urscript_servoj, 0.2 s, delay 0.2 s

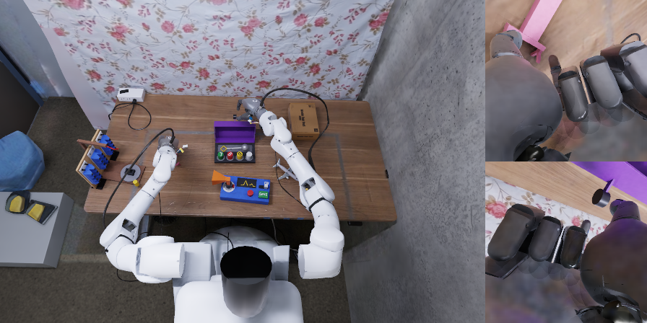R joints -9 -18 -45 -68 -35 -8 22, 754 11 179, 17 33 -93, -99 5 -16, 38, tips -60 -140 229, -58 -187 232, -21 -142 134, -1 -145 130, 17 -145 120. L joints 42 46 28 -103 65 22 -46, 579 338 58, -11 40 -91, 96 29 1, 45, tips -80 140 216, -80 198 217, -35 150 115, -16 152 116, 7 158 113. Camera -142 16 1306, 49 -2 -87, 0 -100 2
servoj([-0.1622, -0.3157, -0.7825, -1.1948, -0.6125, -0.1468, 0.3790]) # right
rq_move(153) # right
set_thumb([-0.060, -0.140, 0.229]) # right
set_index([-0.058, -0.187, 0.232]) # right
set_middle([-0.021, -0.142, 0.134]) # right
set_ring([-0.001, -0.145, 0.130]) # right
set_little([0.017, -0.145, 0.120]) # right
servoj([0.7306, 0.8026, 0.4912, -1.7973, 1.1331, 0.3779, -0.8032]) # left
rq_move(133) # left
set_thumb([-0.080, 0.140, 0.216]) # left
set_index([-0.080, 0.198, 0.217]) # left
set_middle([-0.035, 0.150, 0.115]) # left
set_ring([-0.016, 0.152, 0.116]) # left
set_little([0.007, 0.158, 0.113]) # left

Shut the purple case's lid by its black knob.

servoj([-0.1434, -0.2782, -0.8017, -1.1037, -0.6132, -0.1159, 0.3335]) # right
rq_move(144) # right
set_little([0.017, -0.146, 0.120]) # right
servoj([0.7320, 0.8041, 0.4903, -1.7984, 1.1343, 0.3793, -0.8032]) # left
rq_move(136) # left
set_thumb([-0.081, 0.139, 0.216]) # left
